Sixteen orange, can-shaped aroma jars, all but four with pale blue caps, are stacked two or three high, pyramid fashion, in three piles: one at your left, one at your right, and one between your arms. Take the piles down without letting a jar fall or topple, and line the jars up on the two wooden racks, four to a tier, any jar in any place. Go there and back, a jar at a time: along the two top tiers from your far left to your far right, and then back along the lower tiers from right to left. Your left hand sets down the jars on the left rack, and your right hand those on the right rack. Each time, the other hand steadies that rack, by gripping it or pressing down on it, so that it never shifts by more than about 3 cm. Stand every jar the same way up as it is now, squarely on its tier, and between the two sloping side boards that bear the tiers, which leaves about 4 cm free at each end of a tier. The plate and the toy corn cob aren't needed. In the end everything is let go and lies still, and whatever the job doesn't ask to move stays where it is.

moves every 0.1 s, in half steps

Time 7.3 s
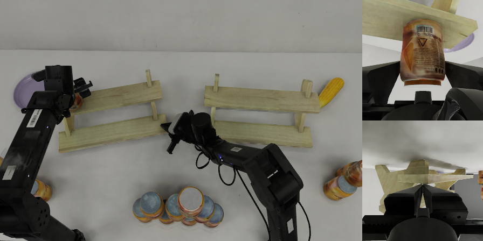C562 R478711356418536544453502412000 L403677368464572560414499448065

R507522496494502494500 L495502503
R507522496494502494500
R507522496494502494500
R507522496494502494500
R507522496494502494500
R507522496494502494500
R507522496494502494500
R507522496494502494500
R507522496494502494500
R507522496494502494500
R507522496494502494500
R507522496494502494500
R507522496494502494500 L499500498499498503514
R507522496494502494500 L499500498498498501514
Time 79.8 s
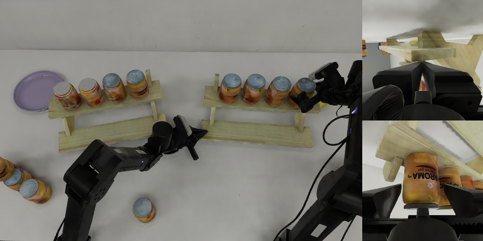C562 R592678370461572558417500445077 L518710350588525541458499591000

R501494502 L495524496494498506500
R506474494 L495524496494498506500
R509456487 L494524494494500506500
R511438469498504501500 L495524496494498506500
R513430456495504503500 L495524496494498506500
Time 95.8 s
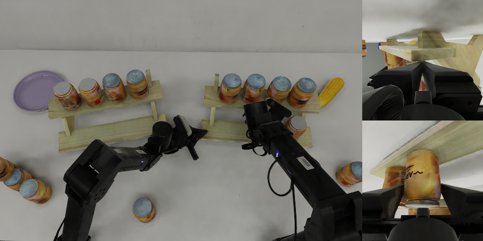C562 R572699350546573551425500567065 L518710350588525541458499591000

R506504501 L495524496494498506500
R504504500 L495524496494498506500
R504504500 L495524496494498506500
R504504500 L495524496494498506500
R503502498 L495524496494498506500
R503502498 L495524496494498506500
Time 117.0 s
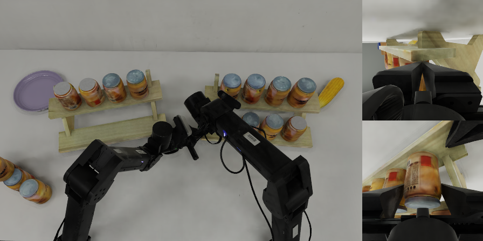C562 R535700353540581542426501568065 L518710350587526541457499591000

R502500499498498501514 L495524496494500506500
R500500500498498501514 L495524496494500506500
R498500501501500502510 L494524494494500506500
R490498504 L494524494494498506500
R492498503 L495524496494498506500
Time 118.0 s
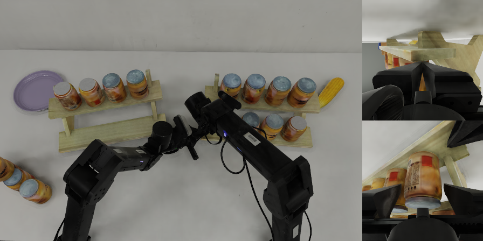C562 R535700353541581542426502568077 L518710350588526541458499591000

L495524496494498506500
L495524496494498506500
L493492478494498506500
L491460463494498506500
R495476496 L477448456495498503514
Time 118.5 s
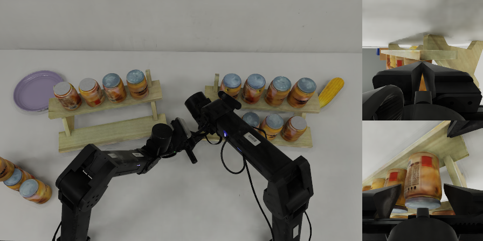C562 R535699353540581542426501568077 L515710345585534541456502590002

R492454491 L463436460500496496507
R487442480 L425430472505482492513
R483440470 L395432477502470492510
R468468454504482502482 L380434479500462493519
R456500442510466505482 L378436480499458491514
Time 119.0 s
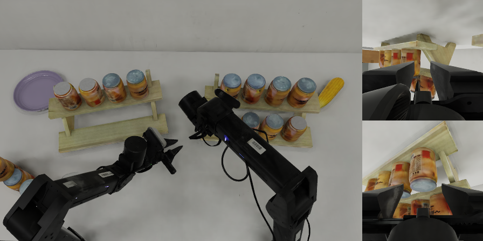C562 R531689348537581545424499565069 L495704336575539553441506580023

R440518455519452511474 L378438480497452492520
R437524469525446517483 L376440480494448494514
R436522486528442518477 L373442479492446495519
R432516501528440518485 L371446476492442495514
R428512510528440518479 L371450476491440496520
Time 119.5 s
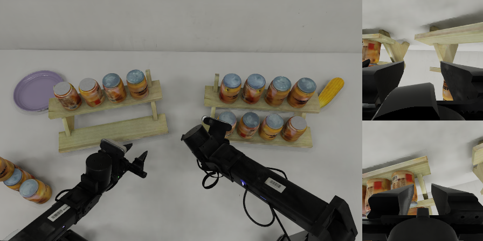C562 R518695338504574567405481526030 L463695328546547575413511547055

R429508515528440518486 L370452474489440498514
R430504516531440518483 L370450474492438498519
R432502520531440518489 L372446475493438497513
R431500522531438518490 L371446473493438497513
R430498523531438518500 L370444471493440497508
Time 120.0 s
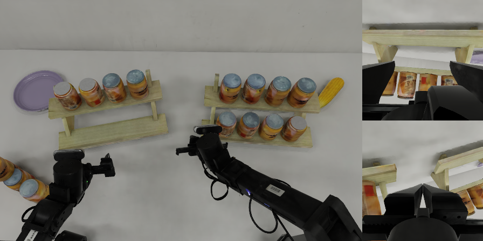C562 R502701341457556571410467472000 L426689319498562578401510490085

R428500525531438518500 L370444471494442499500
R427500523531438518500 L370444471496444500500
R422502526531438518500 L371444473498448501500
R418502528532438520500 L372446475499452503500
R426500526526456514500 L375446475500460504500
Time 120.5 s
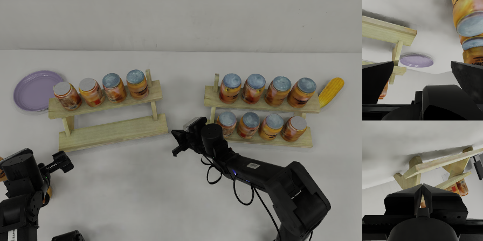C562 R487705347425538554435465433000 L396684310465572561416505446087

R436500519518470510500 L372442477502464506500
R462496510510484505500 L378442480504470510500
R484498501507492503500 L386444485505476511500
R494498499 L409448491508488512500
L428452498509496511500
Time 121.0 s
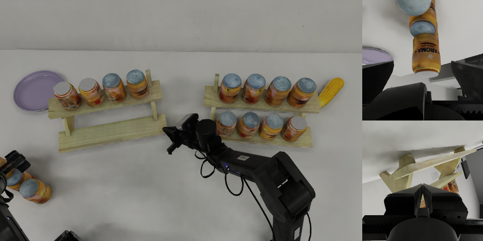C562 R480705350417531547445467424000 L368678301451577541435499424087

L460456509512502511500
L481460515513504513500
L490462518513506513500
L489462516513504513500
L491462515513504513500
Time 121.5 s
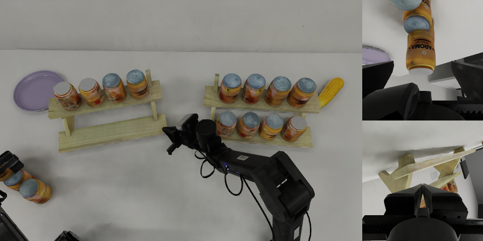C562 R480705350417530547445468423000 L365678301452577541434499424087

L491462515513502513500
L491472513511502510500
L494484506506500506500
L498492504
L498494501
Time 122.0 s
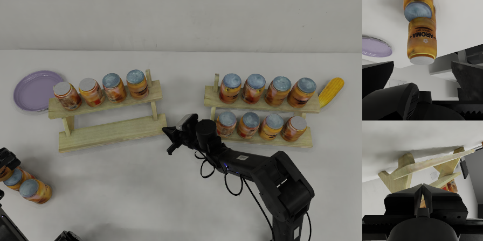C562 R479705350417530546445468423000 L364674303448572546434500425087

hold
hold
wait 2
R499510513 L491514508
R496518524 L482530516
R497522528 L471548525
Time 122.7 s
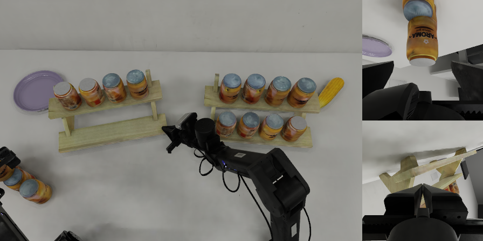C562 R479707352417530546445468423000 L362677305448572546433500425087

R498518527 L464554533
R499518517 L467546530
R500520507 L471536525
R500520500 L479524518
R502526499 L486520511
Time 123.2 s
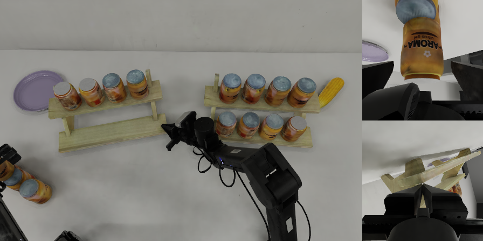C562 R478710355416528547446469422000 L355686310448572546433500425087

R503530498 L494512506500500500460
R505536497492500495500 L498506501500500500460
R507536496491502494500 L500504500500500500471
R506534494490502492500 L500504500499500498480
R506534494490502492500 L500504500499500498480
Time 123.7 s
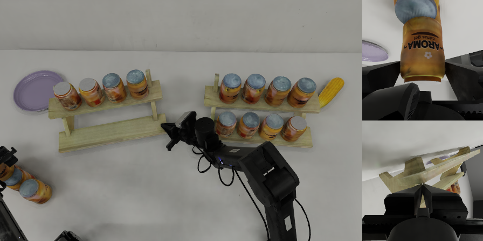C562 R478710356415525547448470420000 L355687311448571547433500426064

R508534495490502492500 L500504500499500498480
R508534495488502493500 L505488497
R506534494488502493500 L510472494
R506532494488502493500 L537460502500504500490
R507530496490502492500 L556450514502508503490
R507532496490502492500 L586462535504518502490
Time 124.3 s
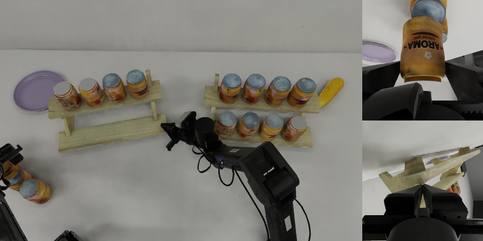C562 R477710356415525547448470420000 L361682311451573547431499428064

R507532496491502494500 L606482547503522501490
R508530495490502495500 L617498553503528501490
R507530493490502495500 L617506553503532501490
R506530494488502493500 L613506554504534502490
R506530494488502493500 L613502558506536501490
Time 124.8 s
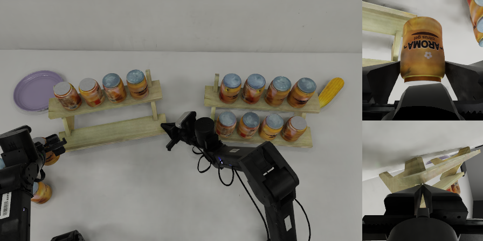C562 R477710356415525547448470420000 L394683325468574559412499453064

R507530493488502493500 L614502560506540501490
R508530495491502494500 L615500562506542501490
R507530496491502494500 L615500562508542502490
R506528494491502494500 L616496563508540502490
R506528494491502494500 L618492567510540501490
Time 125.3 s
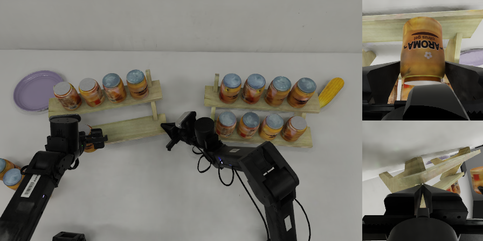C562 R477710356415525547448470420000 L423687338491575566401499488064

R508530495491502494500 L618494567509540499490
R508530495491502494500 L620496566508538497490
R506530494491502494500 L622492565509536499490
R506528494491502494500 L612494561509530499490
R508530495488502493500 L602496556508526497490
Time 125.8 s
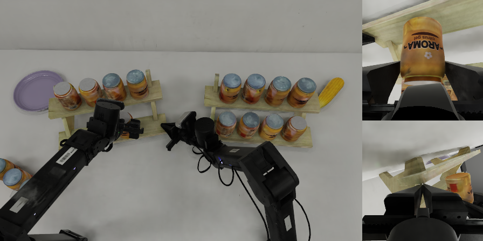C562 R477710356415524547448470420000 L449691350510575566401500515064

R508530495488502493500 L582506547508518497490
R506530494488502493500 L568514540508512497490
R506530494490502492500 L543522527506504498490
R508530495491502494500 L523524521506500498490
R508530495491502494500 L508516516506498498490
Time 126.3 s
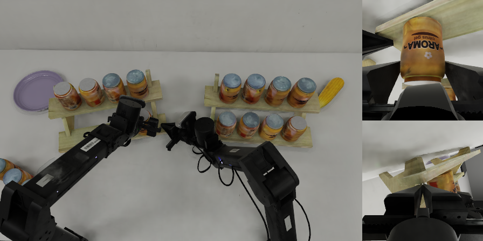C562 R477710356415525547448470420000 L463698357516574565403500525064

R507528496491502494500 L503514512506498498490
R506530494491502494500 L500512504
R506530494488502493500 L500510500
R508530495491502494500 L498510497
R508530495491502494500 L496510498
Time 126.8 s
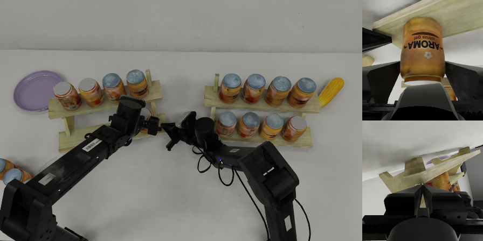C562 R477710356415524547448470420000 L464698358517571568403500524064

R506530494491502494500 L496510498
R506530494488502493500 L498510497
R508530495488502493500 L498510497
R508530495488502493500 L498510497
R506530494490502492500 L498510497
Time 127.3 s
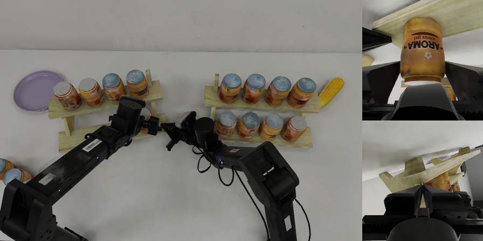C562 R477710356415524547448470420000 L464698358517571568403500524064

R506530494491502494500 L498508497
R508530495491502494500 L498508497
R508530495491502494500 L498508497
R507530496491502494500 L498506497
R506528494491502494500 L501506497
R506528494488502493500 L499506498
R508530495488502493500 L499504498
R508530495488502493500 L499502498
R506530494491502494500
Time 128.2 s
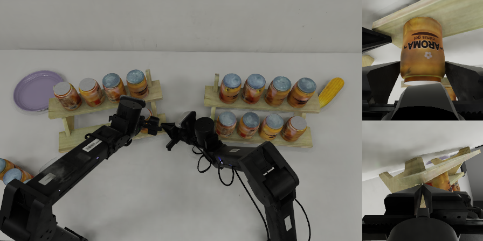C562 R477710356415525547448470420000 L464698358517571568403500524064

R506530494491502494500 L499502498498500501514
R508528495491502494500 L499502498498500501514
R508530495491502494500 L500500500500500500510
R506530494491502494500 L507470515511500495500
R506530494491502494500 L507472515511500495500
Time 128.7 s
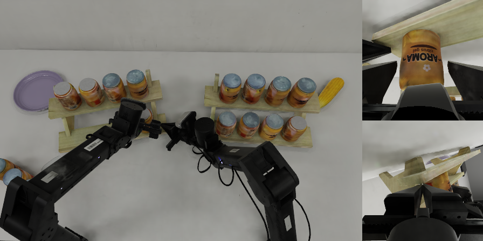C562 R477710356415524547448470420000 L463701357515574565403499524077

R508528495490502495500 L505482508507500496500
R508530495488502493500 L503492505
R506530494490502492500 L500470496
R506530494488502493500 L498448485
R508530495491502494500 L495428463500498500500
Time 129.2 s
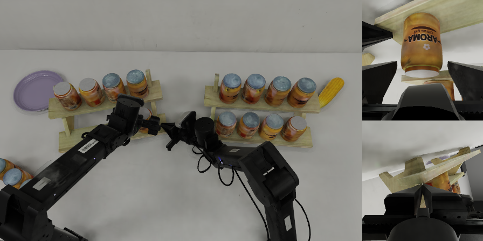C562 R477710356415525547448470420000 L463694357517572568403500524077

R508530495491502494500 L492424443497496502500
R506528494491502494500 L481450422497488502500
R506528494491502494500 L470480408497480502500
R508530495491502494500 L433512403495470503505
R508530495488502493500 L402522406497462502505
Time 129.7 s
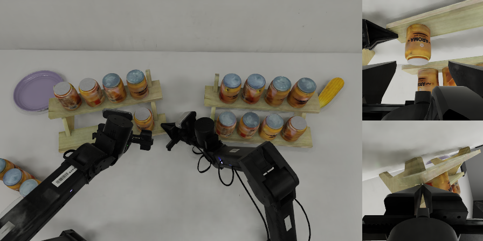C562 R477710356415524547448470420000 L455683336508572569401500511080

R506530494488502493500 L380524413497452502506
R506530494488502493500 L376526418498450501500
R508530495491502494500 L374528417498448501500
R508530495491502494500 L375530416498446501500
R506528494491502494500 L375526416498446501500
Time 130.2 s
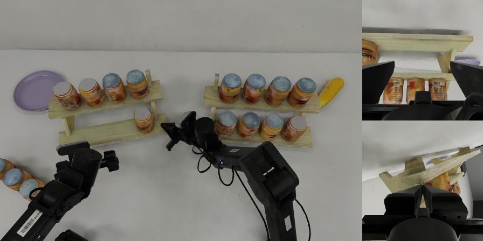C562 R477710356415524547448470420000 L426688316480571567404501471084

R506530494490502495500 L374526414498448504500
R508530495488502493500 L376526413498452504500
R508528495491502494500 L378528412497456502500
R506530494490502492500 L388526417497466502500
R506530494490502492500 L401526423496478500500
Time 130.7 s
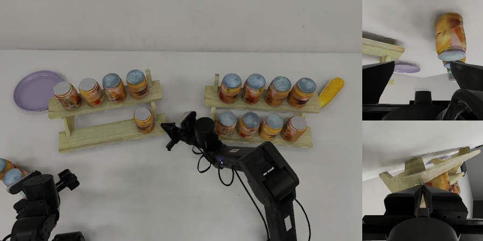C562 R477710356415524547448470420000 L398693298456571555423502436084

R508530495491502494500 L429520444497492502500
R508530495491502494500 L451512465498504504500
R507528496491502494500 L478506488499510503500
R506530494491502494500 L497502499499510503500
R507530493490502492500 L505502504498508501500
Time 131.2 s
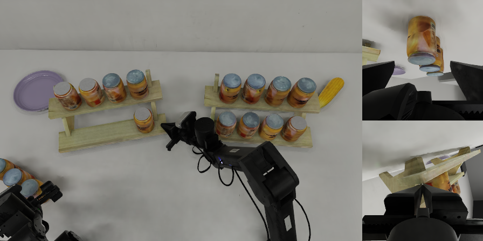C562 R477710356415524547448470420000 L386696289452572551427500431084

R508528495491502494500
R508530495490502492500
R507530496488502493500
R507530493488502493500
R507530493491502494500
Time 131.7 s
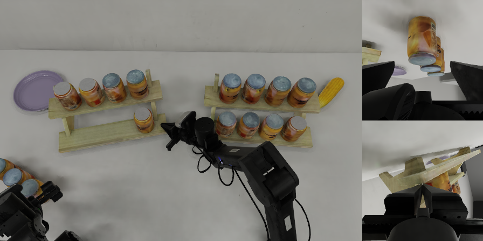C562 R477710356415525547448470420000 L386696289453572551426500432084

R506530494491502494500
R506528494491502494500
R508530495490502495500
R508530495490502495500
R506530494490502495500
R506528494490502492500 L492514510
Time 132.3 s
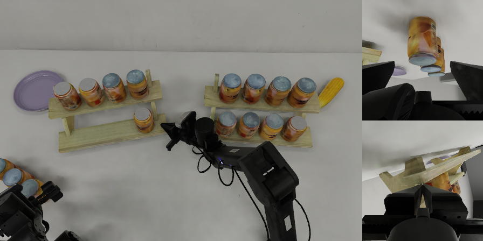C562 R477710356415524547447470420000 L386697289453572551426500433084

R507528493490502492500 L483528518
R508530495490502492500 L471542528
R508530495491502494500 L463546535
R507530493491502494500 L465538534
R506530494491502494500 L467528530505496504500
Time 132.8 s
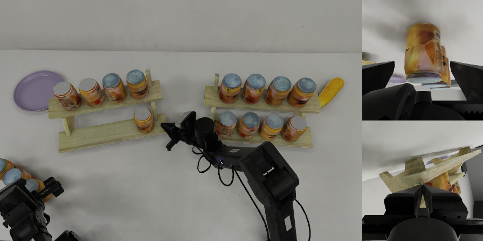C562 R477710356415525547447470420000 L381708296455573551425499434084

R506530494490502495500 L475518523505496504500
R507528493490502495500 L482512516
R507530493490500495500 L488504508502498503460
R507530493491500494500 L492500503501498502460
R505528492491500494500 L496498500500498500474
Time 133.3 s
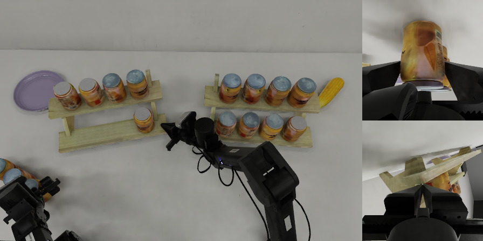C562 R477710356415524547447470420000 L379710298453572552425499433064

R505530492488500493500 L497498502502498499481
R505530492490500495500 L498500501502498499481
R506530494491502494500 L498498501500498500481
R506528494491502494500 L502482499
R507528493490502492500 L506466494
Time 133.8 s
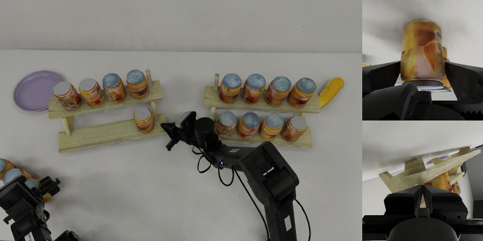C562 R477710356415524547447470420000 L379709298454573550426499433064

R508530495490502492500 L527446509503506501490
R508530495490502492500 L546432528504514502490
R506530494490502495500 L575440554504528502490
R507530493490502495500 L589454569504538502490
R507528493491502494500 L594464577503546501490
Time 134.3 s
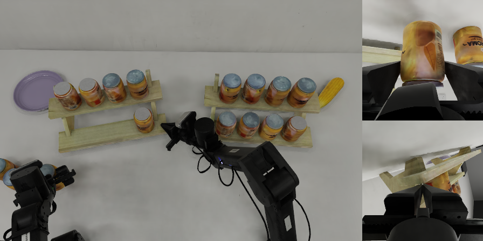C562 R477710356415524547447470420000 L397699308469574560411500454064

R506530494491500494500 L595464582504550502490
R506530494488500493500 L591464584507554503490
R506530494488500493500 L590462585508558502490
R507530493491502494500 L591460587508560502490
R507530493491502494500 L596460588510562501490
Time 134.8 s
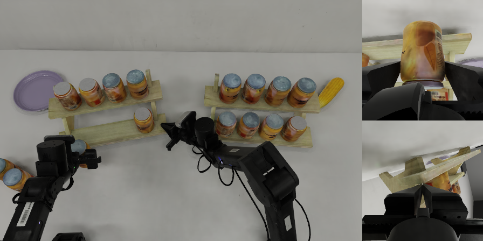C562 R477710356415525547447470420000 L419694327499575566400500499064

R507530493491502494500 L602460589510562501490
R506530494491502494500 L606462592509560499490
R507530493491502494500 L595472589509552499490
R507528493490502492500 L581482586509544499490
R507530493490502492500 L559502574507530500490
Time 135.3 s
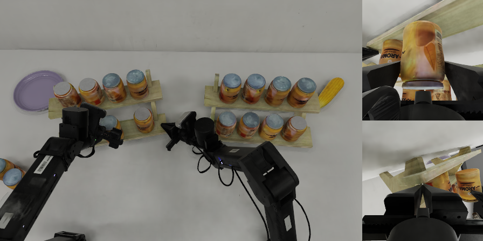C562 R478710356415524547447470421000 L440692346526575561408501538064

R507530493488502493500 L543514567509520499490
R507530493490500495500 L526524545507510500490
R507530493490500495500 L516526528509506499490
R505530492490500495500 L508516516508504497490
R505530492490500495500 L505512511506502498490
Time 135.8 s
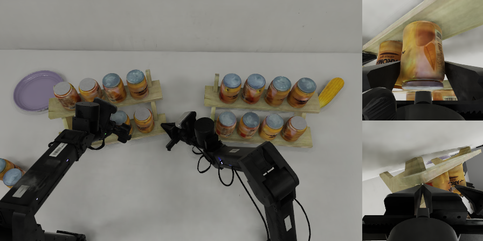C562 R478710356415525547447470420000 L445699353530574560410501544064

R505528492490500495500 L504504507
R505528492488500493500 L502504503
R505530492488500493500 L501504502
R507530493491502494500 L503504501
R507530493491502494500 L502504499
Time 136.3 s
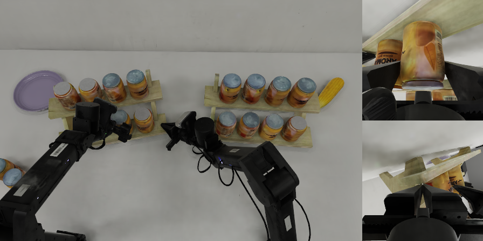C562 R478710356415525547447470420000 L445699354531572562410500544064

R506528494491502494500
R506530494490500495500
R507530493490502495500
R505528492491500494500
R506530494490502492500
R507530493490502492500
R508530495490502492500
R508530495491502494500
R508530495491502494500 L500502500500500500514
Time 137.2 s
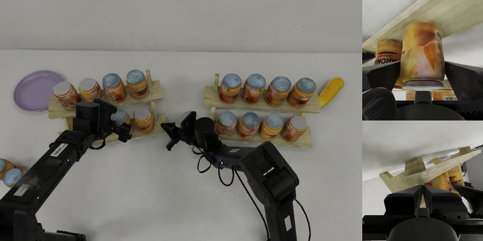C562 R478710356415524547447470420000 L445699354531572562410500544065

R506530494491502494500 L500502500500500500514
R506528494488502493500 L500500500500500500511
R507530493488502493500 L501494502
R508530495490502492500 L501494502
R508530495491502494500 L501494502
